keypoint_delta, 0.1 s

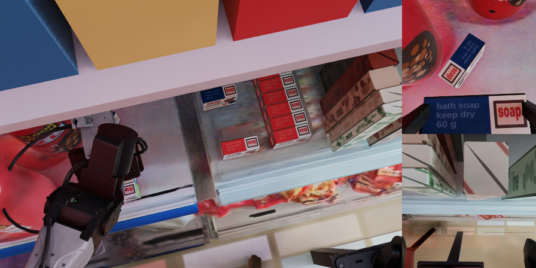R 375 581 151, -10 90 43, 97 0 22, 98. L -172 760 169, -17 79 58, 97 3 25, 68. Camera 885, 0 97 25, 100 0 0

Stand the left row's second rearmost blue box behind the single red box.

L499491497499494505508498507
